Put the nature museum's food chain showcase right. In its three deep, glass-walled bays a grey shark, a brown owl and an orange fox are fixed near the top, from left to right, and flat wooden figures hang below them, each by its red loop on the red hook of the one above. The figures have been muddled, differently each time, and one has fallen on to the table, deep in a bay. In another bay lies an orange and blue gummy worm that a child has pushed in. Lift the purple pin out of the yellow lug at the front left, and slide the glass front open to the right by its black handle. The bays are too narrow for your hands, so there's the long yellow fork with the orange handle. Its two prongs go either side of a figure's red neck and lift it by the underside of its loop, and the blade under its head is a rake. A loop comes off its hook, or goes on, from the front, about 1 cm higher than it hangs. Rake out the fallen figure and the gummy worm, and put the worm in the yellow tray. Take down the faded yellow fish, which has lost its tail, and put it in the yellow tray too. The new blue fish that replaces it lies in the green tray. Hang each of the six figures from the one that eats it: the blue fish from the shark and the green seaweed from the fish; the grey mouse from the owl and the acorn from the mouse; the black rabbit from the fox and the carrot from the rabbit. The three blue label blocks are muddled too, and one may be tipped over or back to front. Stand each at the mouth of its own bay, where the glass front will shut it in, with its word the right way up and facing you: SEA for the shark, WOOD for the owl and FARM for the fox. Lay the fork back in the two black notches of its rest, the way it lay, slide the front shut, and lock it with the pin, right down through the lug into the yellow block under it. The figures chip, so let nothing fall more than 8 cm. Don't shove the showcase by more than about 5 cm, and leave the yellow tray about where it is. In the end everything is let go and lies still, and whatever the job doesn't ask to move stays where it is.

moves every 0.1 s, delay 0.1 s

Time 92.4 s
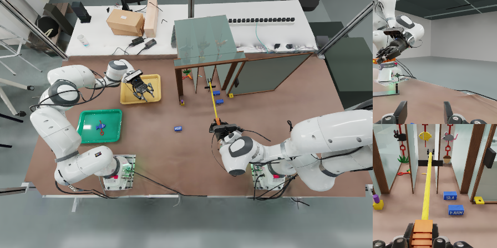C572 R542710324490550586599498512022e638597272 L435711360562502422422499438047e350645325

R481483526506497503490 L505503497
R481483525506497503490e492498492 L505504496
R482483524505497503490e492498491 L505504495
R482482523505497503490 L505504495
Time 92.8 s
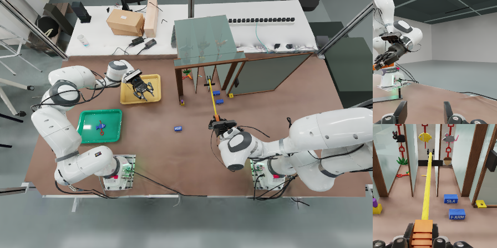C572 R541710329490550586599499512022e637597272 L435711361563499422422502437047e349647326

R482482521506497503490 L504504495
R481481519506497503490 L503504495
R481482518506497502490 L503504496
R481482517506497502490 L502504497
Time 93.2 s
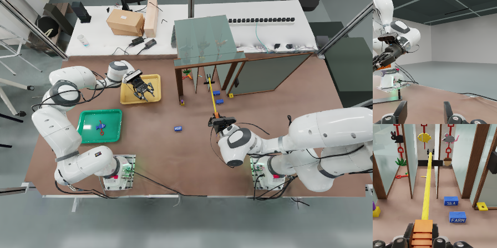C572 R541710333490550586599499512022e636597271 L435711360562498422422502438047e349648326

R482482515506497503490 L502503498
R483482513506497503490 L501503499
R484483511506497503490 L500503500
R484483511505497503490 L499503500
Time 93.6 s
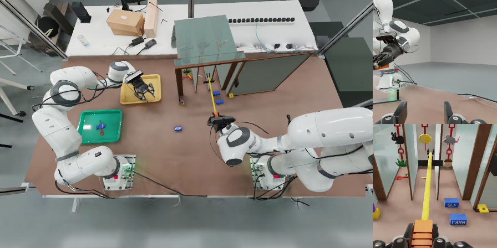C572 R540710334490550586599498512022e635597270 L436711359562498421421501438047e349648326

R484483511505497503490 L499503500
R487485509504498503490 L499502500
R491490505503499502490 L499502500
R495495501 L499502499
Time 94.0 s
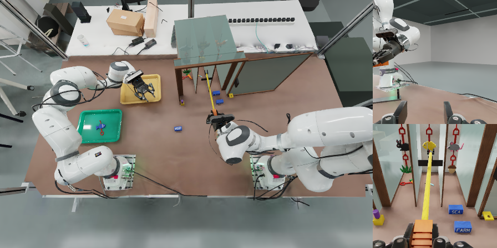C572 R537706337487547588599500515022e635597270 L436712360562498422422500438047e349648326

R498499499 L499501499
hold
hold
hold
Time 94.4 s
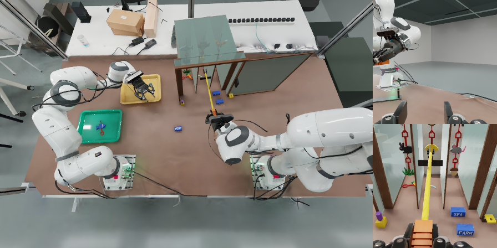C572 R536706337487546588599499515022e634597270 L436712360562498422422500438047e349648326

hold
hold
hold
hold
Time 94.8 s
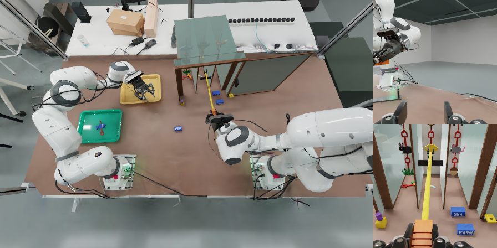C572 R536706337487546588599500515022e634597269 L436712359562499422422500438047e349648326

hold
hold
hold
hold
hold
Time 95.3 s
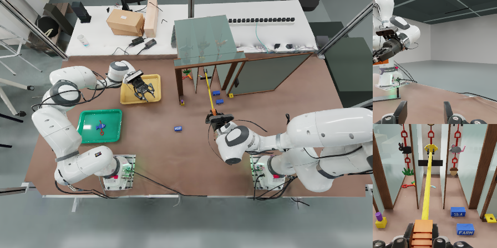C572 R536706337487546588599500515022e634597269 L436712359562499422422500438047e349647326

hold
R500499502
R498499504
R497500506500499501490
R496500508
R496501508
R496502509
R495503510
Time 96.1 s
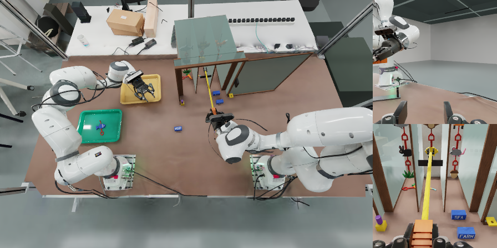C572 R536705338486544588599500515022e634597270 L436712359562499422422500438047e349647326

R495503509
R495504510
R494504510
R494504510
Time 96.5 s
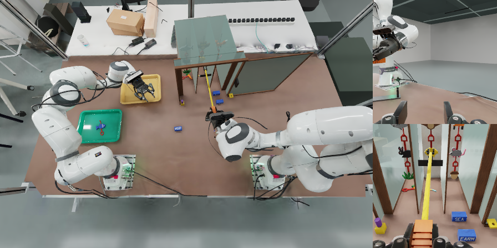C572 R536704341486545588599501515022e634597270 L436712359562499422422500438047e349647326

R494504511
R494504511
R495504510
R495504510
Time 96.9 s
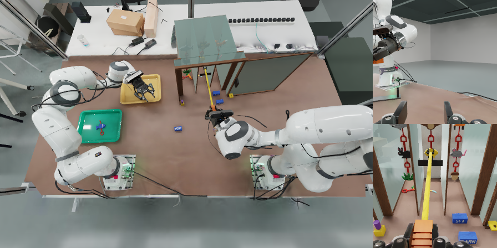C572 R535704343486545588599501515022e633597270 L436712359562499422422500438047e349647326

R495504511
R494504510
R494504511
R494504511
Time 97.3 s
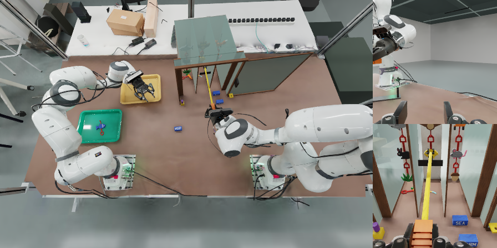C572 R535705346486545588599501515022e632597270 L436712359562499422422500438047e349647326

R495504510
R495504511
R495504511
R495503511
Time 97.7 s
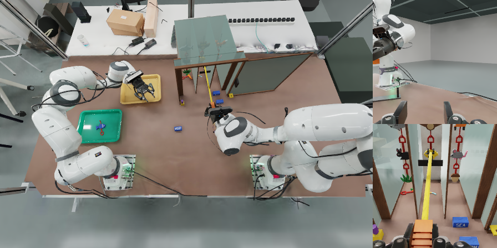C572 R535705348486545588599501515022e631597270 L436712359562499422422500438047e349647326

R495503511
R495503511
R495503510
R496503511
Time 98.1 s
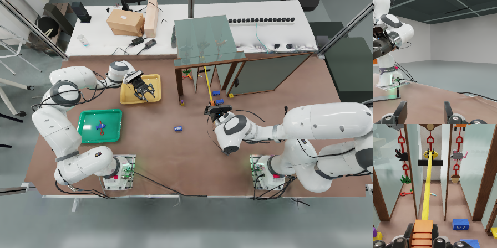C572 R535705351486545588599501515022e630597270 L436712359562499422422500438047e349647326

R496503512
R496503511
R495503511
R495503511
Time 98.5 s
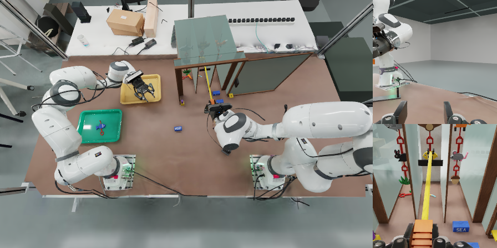C572 R535705353486545588599501515022e629597270 L436712359562499422422500438047e349647326

R495503511
R495503511
R495503512
R495503511
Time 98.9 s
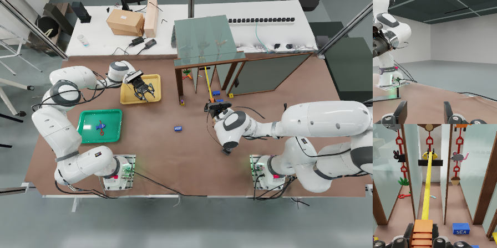C572 R535705355486545588599501515022e628597270 L436712359562499422422500438047e349647326

R495503512
R495502512
R495502511
R495502511
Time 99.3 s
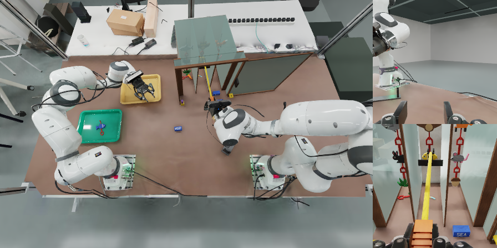C572 R534705358486545588599501515022e626597270 L436712359562499422422500438047e349647326

R495503512
R495503511
R495503512498499500490
R495502512
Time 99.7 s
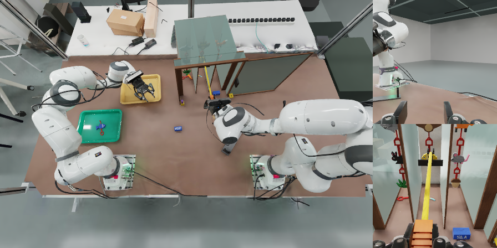C572 R534705360486545588599501515022e625597270 L436712359562499422422500438047e349647326

R495502511
R496501509
R496502506
R496502504
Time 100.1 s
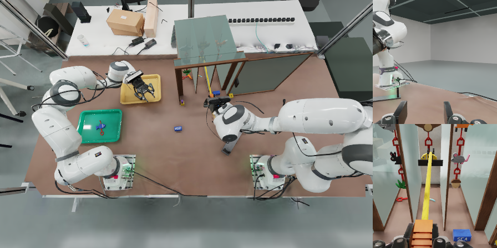C572 R534705363486545588599501515022e624598270 L436712359562499422422500438047e349647326

R495502503
R495502503
R495501503
R496501503
R497500502
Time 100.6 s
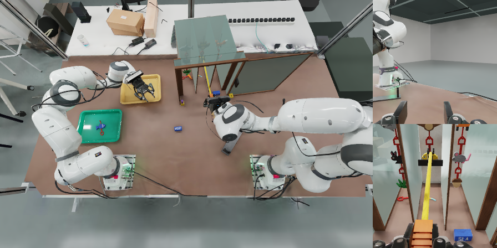C572 R534705363486546588599501515022e624598270 L436712359562499422422500438047e349647326

R498500501
hold
hold
hold
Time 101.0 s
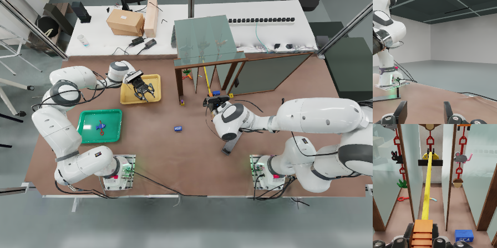C572 R533706364486546587599501516022e622598270 L436712359562499422422500438047e349647326

hold
R500500500
R499500502
R499500505
R498499507
R498500509
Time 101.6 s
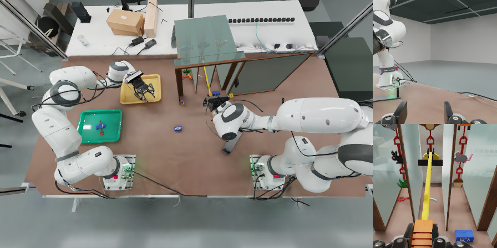C572 R533706364485547587599502516022e622598270 L436712359562499422422500438047e349647326

R498500510
R499501508
R499501509
R499501509
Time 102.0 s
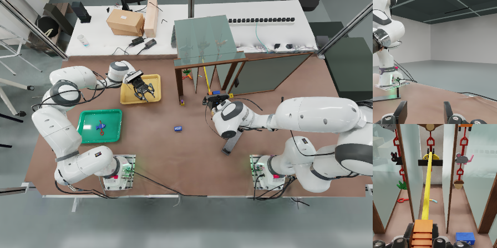C572 R532705367485546587599501516022e621598270 L436712359562499422422500438047e349647326

R499501508
R500500507
R500501505
R501501503
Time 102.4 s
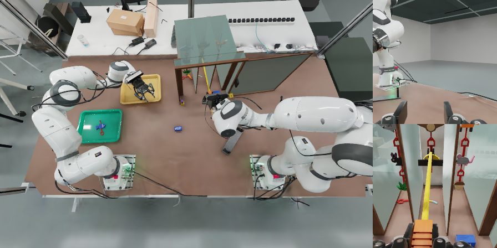C572 R532705368485546587599501516022e619598270 L436712359562499422422500438047e349647326

R501501503
R502501502
R501500502
hold
